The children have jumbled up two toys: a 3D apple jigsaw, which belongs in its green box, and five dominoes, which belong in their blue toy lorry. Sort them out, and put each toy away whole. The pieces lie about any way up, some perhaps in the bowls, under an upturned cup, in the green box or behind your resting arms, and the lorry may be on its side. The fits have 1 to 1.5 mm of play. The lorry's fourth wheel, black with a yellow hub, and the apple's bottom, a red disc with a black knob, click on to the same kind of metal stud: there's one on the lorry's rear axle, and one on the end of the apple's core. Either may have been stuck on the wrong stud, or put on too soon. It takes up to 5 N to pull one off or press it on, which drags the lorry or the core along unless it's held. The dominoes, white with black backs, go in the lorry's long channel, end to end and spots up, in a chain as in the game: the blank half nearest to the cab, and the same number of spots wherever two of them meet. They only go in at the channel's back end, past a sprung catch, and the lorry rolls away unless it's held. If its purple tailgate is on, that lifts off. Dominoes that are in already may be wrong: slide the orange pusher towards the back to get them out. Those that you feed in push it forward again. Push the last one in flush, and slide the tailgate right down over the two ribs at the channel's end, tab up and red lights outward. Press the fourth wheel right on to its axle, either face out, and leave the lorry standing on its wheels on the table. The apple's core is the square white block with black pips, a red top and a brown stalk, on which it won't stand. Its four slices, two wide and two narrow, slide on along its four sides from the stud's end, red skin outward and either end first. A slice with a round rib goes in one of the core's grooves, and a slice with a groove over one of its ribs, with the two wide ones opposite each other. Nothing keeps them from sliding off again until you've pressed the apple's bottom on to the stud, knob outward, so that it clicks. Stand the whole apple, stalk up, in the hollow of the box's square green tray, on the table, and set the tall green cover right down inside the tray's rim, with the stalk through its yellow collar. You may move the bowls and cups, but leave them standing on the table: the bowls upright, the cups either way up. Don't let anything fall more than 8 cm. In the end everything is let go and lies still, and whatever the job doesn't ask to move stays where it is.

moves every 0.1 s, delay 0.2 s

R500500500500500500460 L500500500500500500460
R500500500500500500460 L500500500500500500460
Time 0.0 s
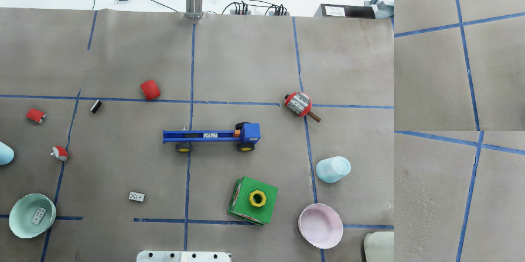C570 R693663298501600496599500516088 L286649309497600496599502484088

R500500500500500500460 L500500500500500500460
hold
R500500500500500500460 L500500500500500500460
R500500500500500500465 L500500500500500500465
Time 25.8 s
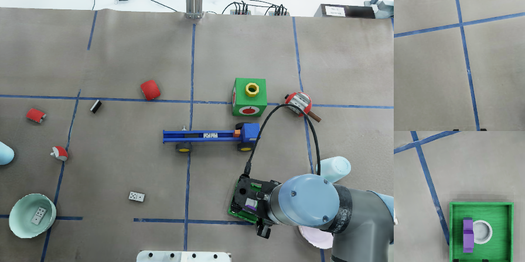C570 R541680259501600500533500594029 L286649309497600496599502484026

hold
R497505501
R494511502
R492515503
R491519503
R491519503
R492518503
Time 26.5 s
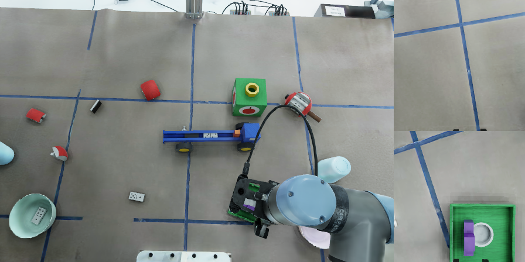C570 R540682260500600500533500594029 L286649309497600496599502484026

R492517503
R493516503
R493514503
R495513502
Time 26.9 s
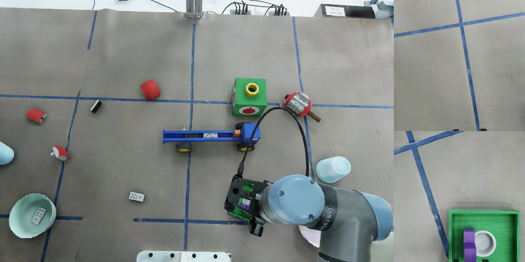C570 R538686260500600500533500594029 L286649309497600496599502484026

R497512501
R498511501
R499511501
R499510501
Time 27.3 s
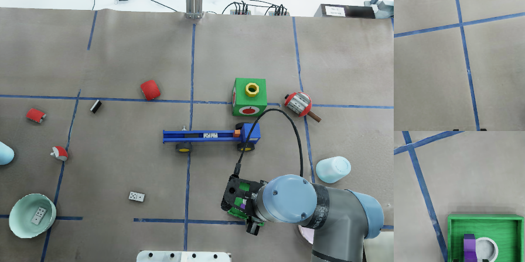C570 R537689261500600500533500594029 L286649309497600496599502484026

R500509500
R500508500
R500508500
R500507500
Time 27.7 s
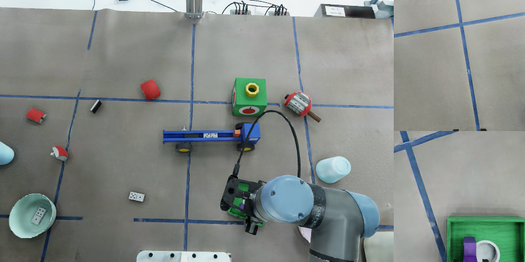C570 R537691261500600500533500594029 L286649309497600496599502484026

R500507500
R500506500
R500506500
R500505501
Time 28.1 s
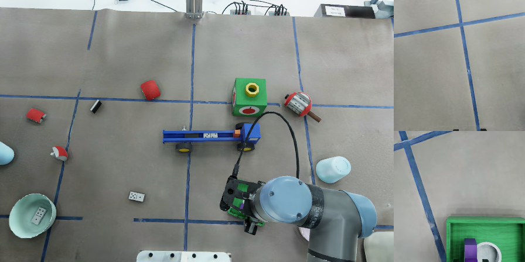C570 R537693261500600500533500594029 L286649309497600496599502484026

R500505501
R500505501
R500505500
R500505500
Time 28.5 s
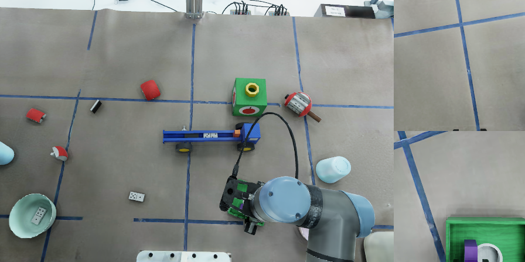C570 R537694261500600500533500594029 L286649309497600496599502484026

R500505500
R500505500
R500505500
R500504500
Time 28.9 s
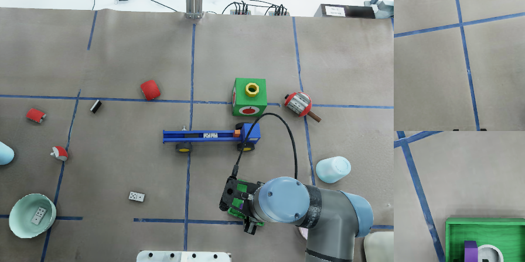C570 R537695261500600500533500594029 L286649309497600496599502484026

R500503500
R500502500
hold
R500501501500500500471
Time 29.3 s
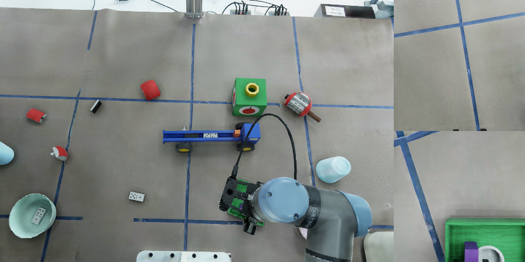C570 R537696261500600500533500594029 L286649309497600496599502484026

R500501501500500500471
R500500500500500500471
hold
R500500500500500500483
